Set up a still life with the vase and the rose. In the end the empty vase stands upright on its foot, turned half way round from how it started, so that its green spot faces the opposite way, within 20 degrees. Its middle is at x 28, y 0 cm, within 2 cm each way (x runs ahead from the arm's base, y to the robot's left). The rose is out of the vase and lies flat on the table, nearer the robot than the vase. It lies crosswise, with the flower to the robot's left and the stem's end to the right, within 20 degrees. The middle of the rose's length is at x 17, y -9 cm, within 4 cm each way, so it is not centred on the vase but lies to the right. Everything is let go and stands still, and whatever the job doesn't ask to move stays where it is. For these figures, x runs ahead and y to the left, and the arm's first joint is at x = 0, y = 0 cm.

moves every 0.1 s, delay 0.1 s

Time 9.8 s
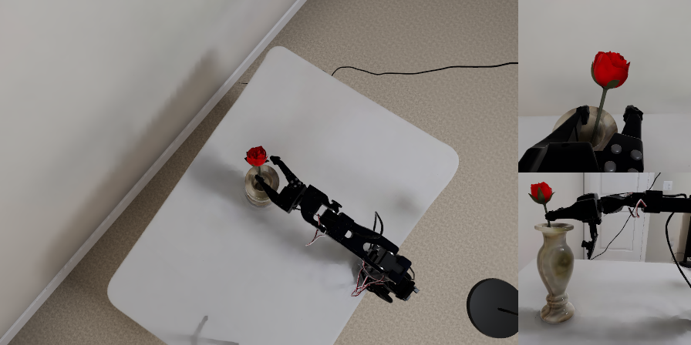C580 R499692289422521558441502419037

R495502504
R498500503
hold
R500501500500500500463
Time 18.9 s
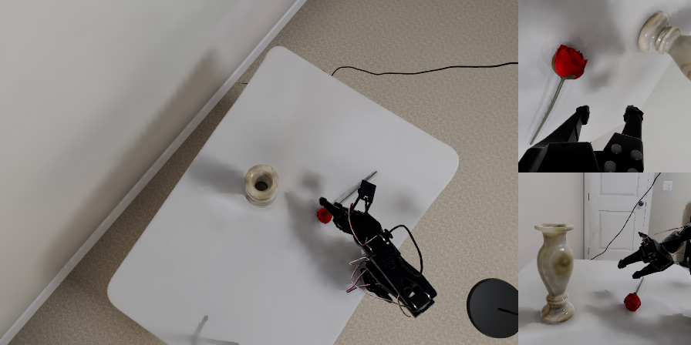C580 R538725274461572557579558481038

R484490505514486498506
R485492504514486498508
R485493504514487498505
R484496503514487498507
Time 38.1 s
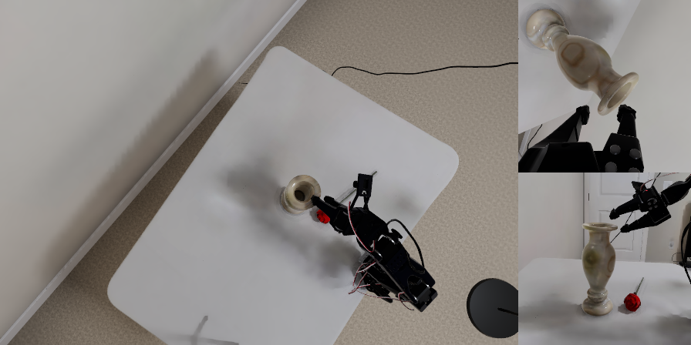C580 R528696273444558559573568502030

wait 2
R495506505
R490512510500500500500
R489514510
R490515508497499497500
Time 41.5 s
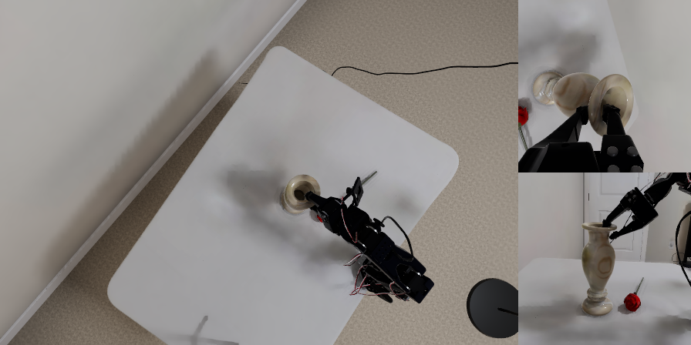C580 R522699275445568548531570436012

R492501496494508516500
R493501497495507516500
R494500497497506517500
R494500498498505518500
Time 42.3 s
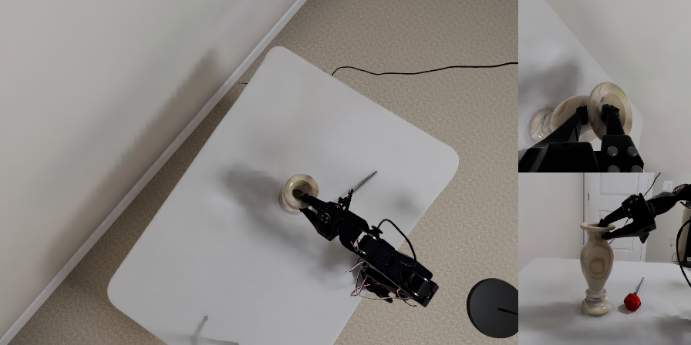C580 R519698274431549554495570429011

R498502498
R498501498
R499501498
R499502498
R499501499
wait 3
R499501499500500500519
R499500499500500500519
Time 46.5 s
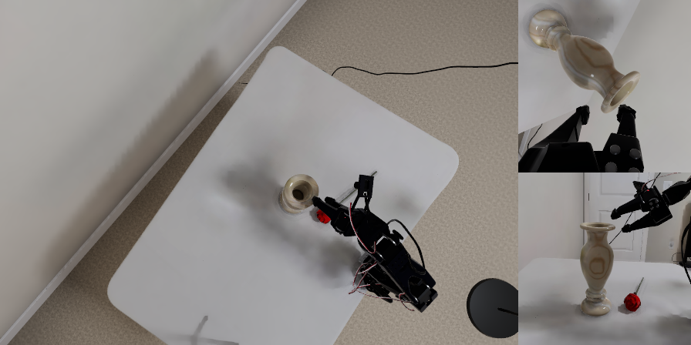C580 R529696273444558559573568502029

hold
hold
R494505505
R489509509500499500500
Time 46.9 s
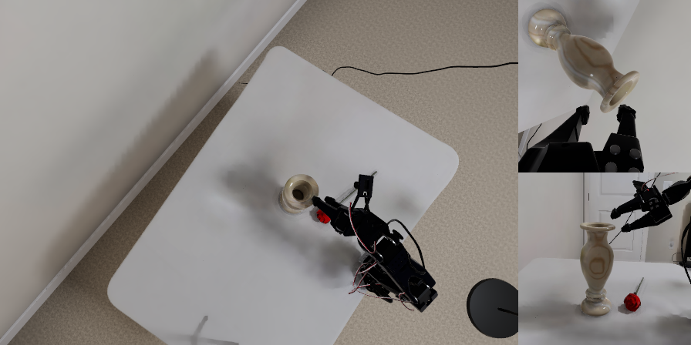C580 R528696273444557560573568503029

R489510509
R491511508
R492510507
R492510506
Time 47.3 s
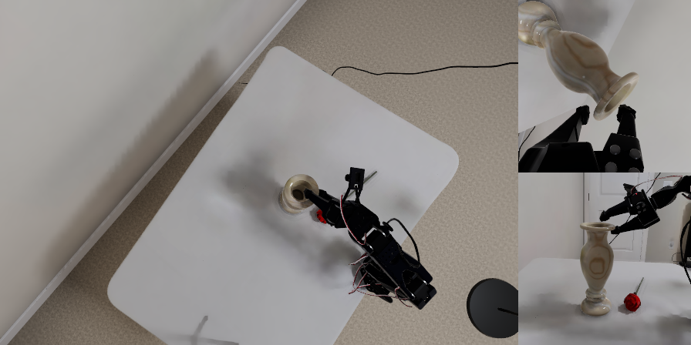C580 R524698277443556560572569503029

R495507503
R499504500
R500502500499500499494
R500502500499500499494
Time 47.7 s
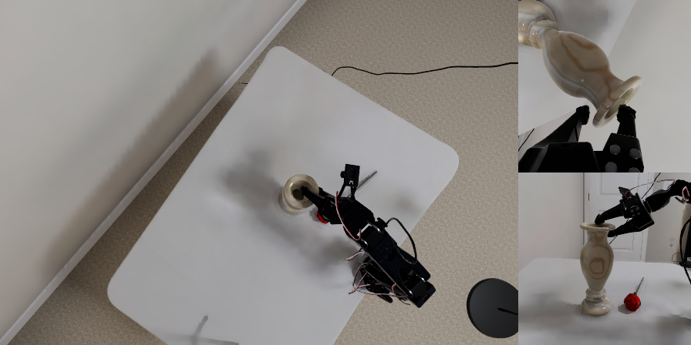C580 R523699279444557560572569503029

R500502499499500500489
R500502499499500500489
R500502500499500500489
R500501499500500500491
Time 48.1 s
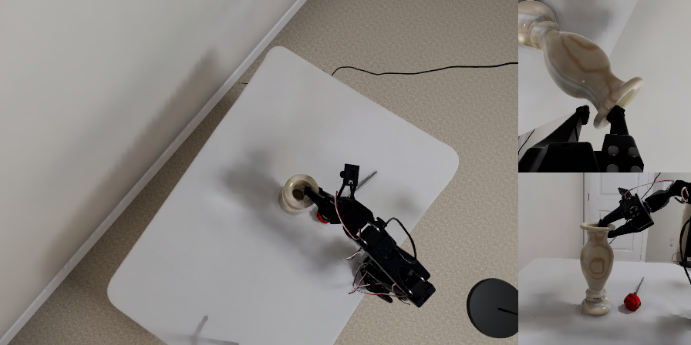C580 R523699279444557560573569503016

R500501499500500500493
R500502500499500499495
R501502500
hold
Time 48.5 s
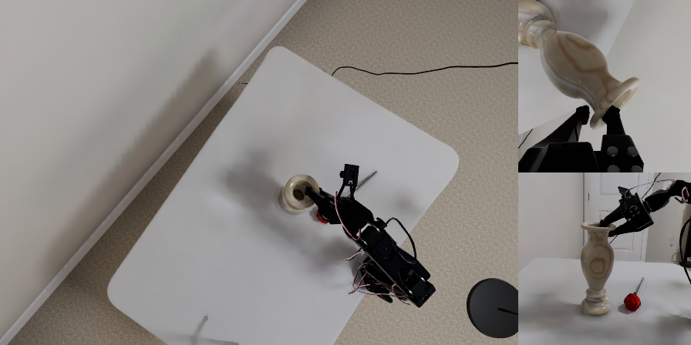C580 R523699279443556560572569504012

R500501500500500500504
hold
R499501498492503500500
R498500496485507501500
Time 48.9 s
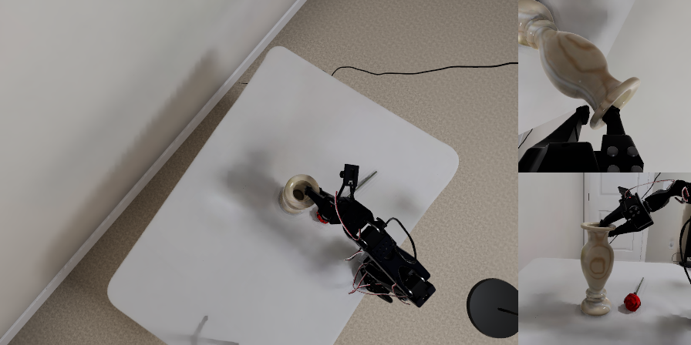C580 R523699279443557560572569503012

R498500496482509503500
R497500496483510503500
R496500495484510505500
R495500495486511506500
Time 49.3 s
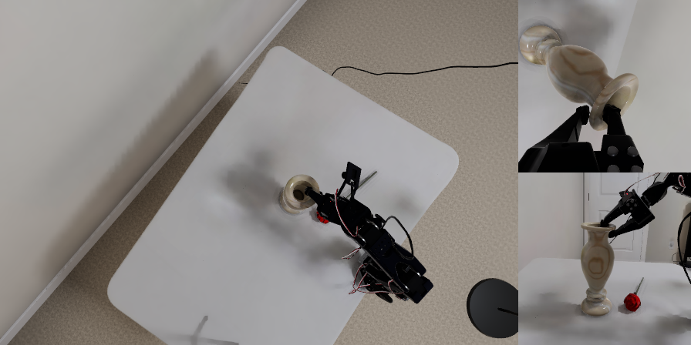C580 R523699278449568553568570477013

R494500495486511508504
R493500494487511509500
R493500495488511510500
R493500495489511511504
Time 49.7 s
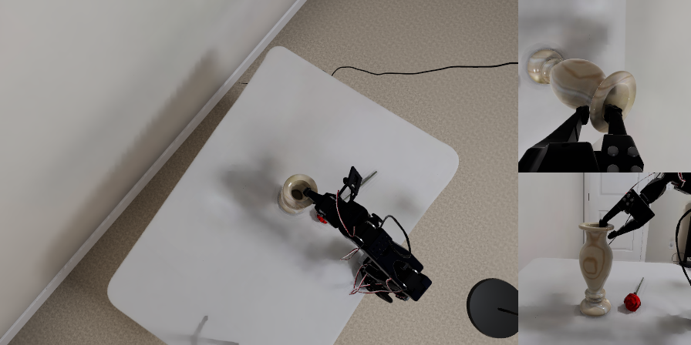C580 R522699277449571548553570453015

R493500496490511512500
R492500497491510512500
R492501497493510514500
R492501497493509515500
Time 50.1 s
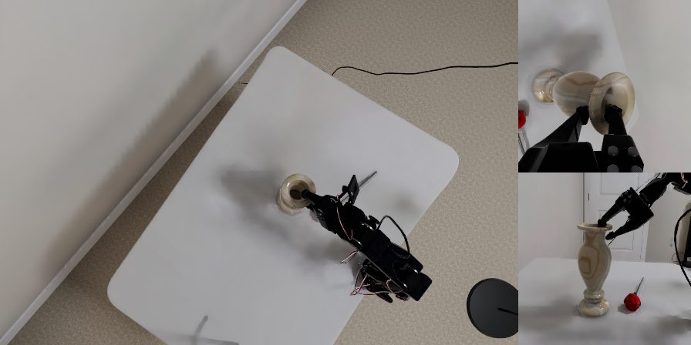C580 R520699275445569547532570436015

R493501498495509516500
R493500499496508517500
R494500499497506518500
R494500499498505518500
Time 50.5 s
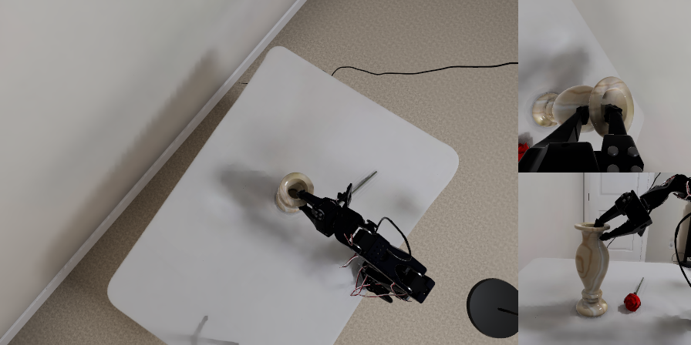C580 R518699275435557551506570429015

R496501499499503510500
R498502499
R499502499
R499503499
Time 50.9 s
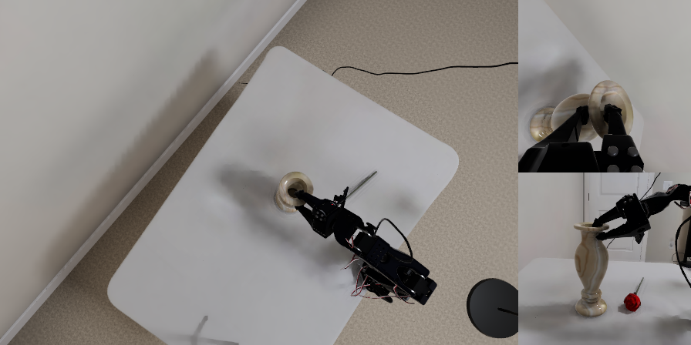C580 R517698275431549553495570429014

R499502499
R499502499
R499502499
R499502499
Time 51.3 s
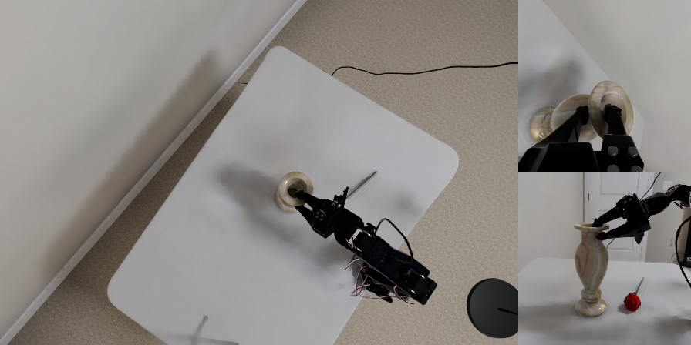C580 R517698275431549553495570429014

R499502499
hold
R499501500500500500517
R500501499500500500517
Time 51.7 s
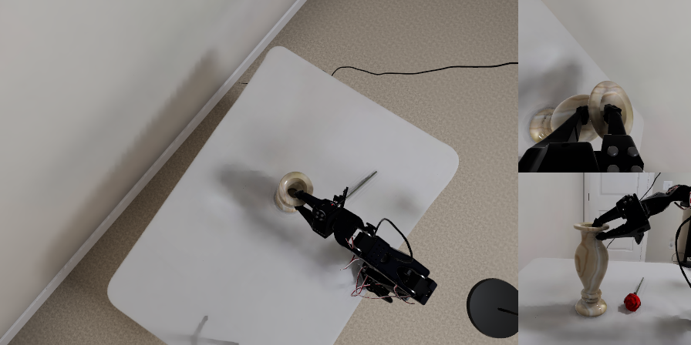C580 R516698275430549553495570428016

R500499500500500500512
R500494502
R500495502
R501496502
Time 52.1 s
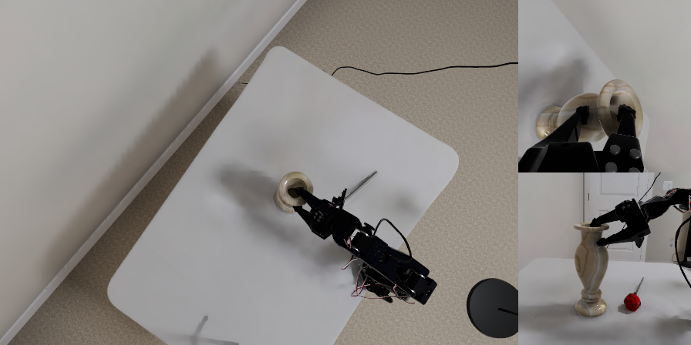C580 R516701274431552551497568427029

R500497501
R500497500
hold
R508494493
R516490484501498501500
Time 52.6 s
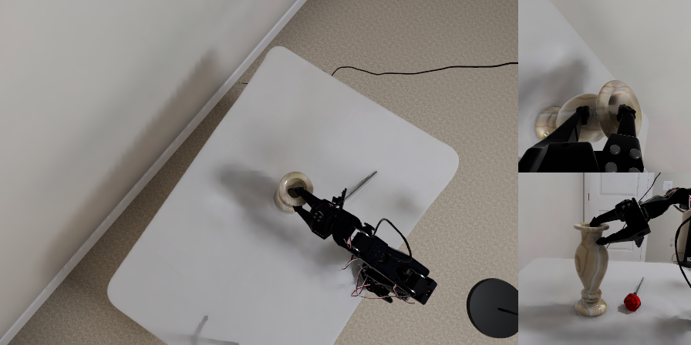C580 R517700274431551551497568427029

R515491477502495502500
R509496474501492503500
R506500477501491502500
R504501485501494501500
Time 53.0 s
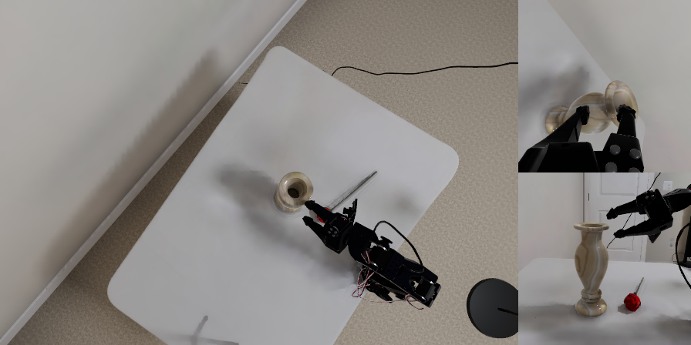C580 R521695266425546548498571429029

R502502488500495501500
R501503487500494501500
R501503488500494500500
R502503490500496500500
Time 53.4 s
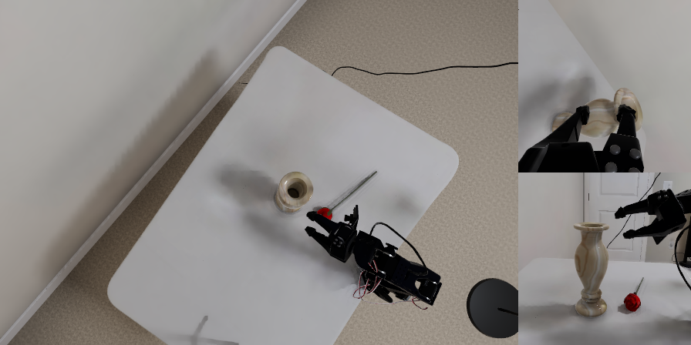C580 R522695261420542542501572430029

R502503492500496500500
R501503492500496500500
R501503491500496500500
R501503491500496500500
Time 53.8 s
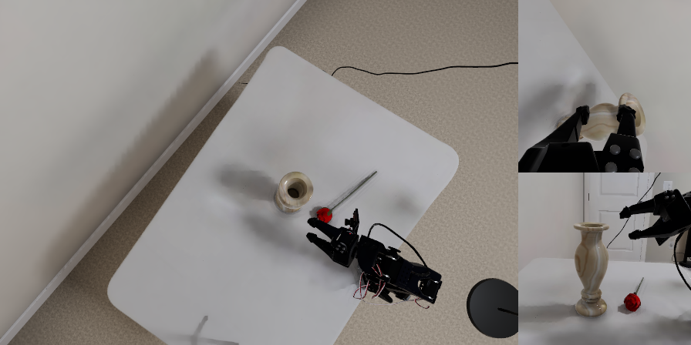C580 R522694257417540538503572431029

R501503495
R500503498
R500504499
R500504499
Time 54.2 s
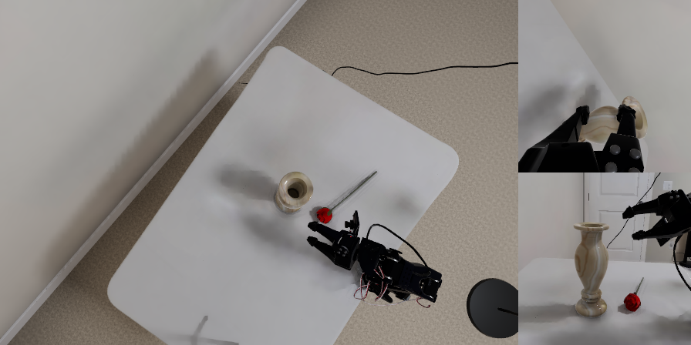C580 R522694256415539536504573431029

R500504499
R500504499
R500502500
hold
hold
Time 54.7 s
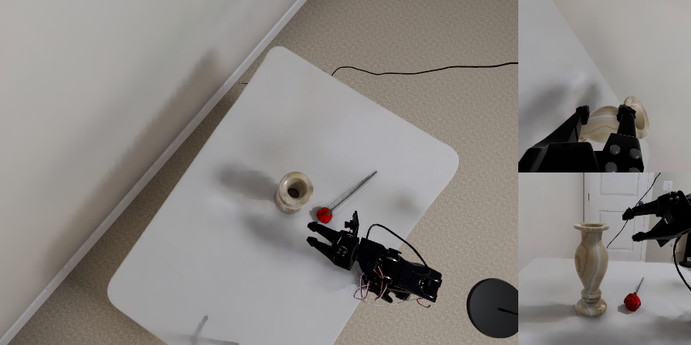C580 R522695256416540536505572431029

hold
hold
hold
hold
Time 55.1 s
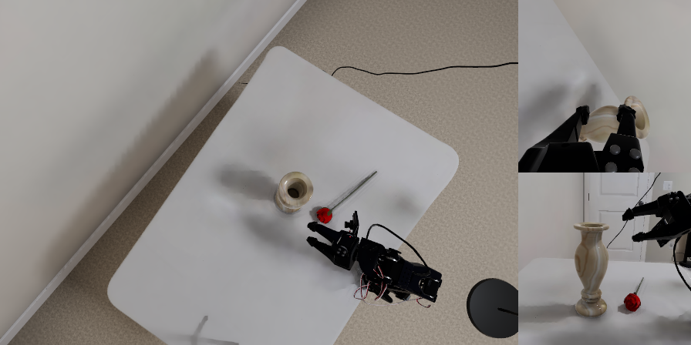C580 R522695256416540536505572431029

hold
hold
hold
hold
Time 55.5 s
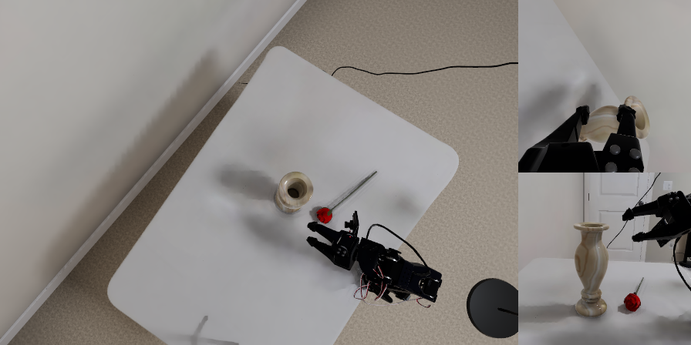C580 R522695256416540536505572431029

hold
hold
hold
hold
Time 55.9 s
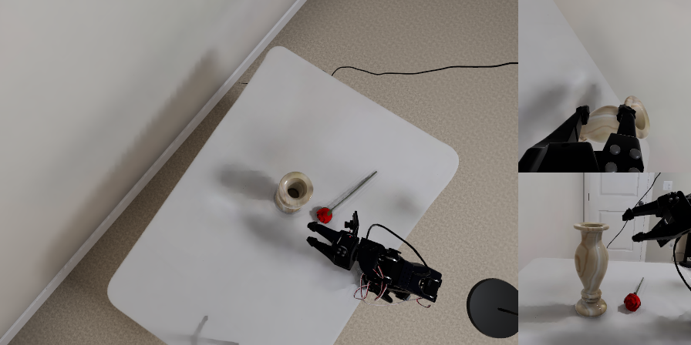C580 R522695256416540536505572431029

done
